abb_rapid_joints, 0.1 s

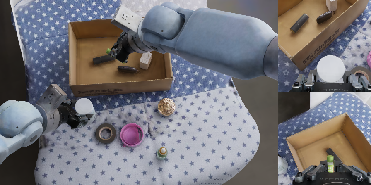R joints 48 70 -104 77 105 -27 -10, 629 -6 160, 30 38 -87, 82 -57 3, 14. L joints -33 -44 94 -98 -84 27 1, 507 97 69, 29 -41 -86, -82 -57 0, 49. Camera 171 5 1118, 32 -6 -94, -19 -98 0
T_ROB_R: MoveAbsJ [47.9,70.3,-104.3,77.0,104.6,-27.4,-10.1], vmax, fine, tool0;
T_ROB_R: g_MoveTo 13.9;
T_ROB_L: MoveAbsJ [-33.0,-43.7,93.7,-98.4,-84.4,27.0,1.2], vmax, fine, tool0;
T_ROB_L: g_MoveTo 48.9;

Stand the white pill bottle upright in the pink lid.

T_ROB_R: MoveAbsJ [40.8,73.0,-106.3,64.2,101.2,-24.0,-17.6], vmax, fine, tool0;
T_ROB_R: g_MoveTo 0.0;
T_ROB_L: MoveAbsJ [-33.9,-43.1,93.2,-99.8,-85.0,28.3,0.4], vmax, fine, tool0;
T_ROB_L: g_MoveTo 36.6;
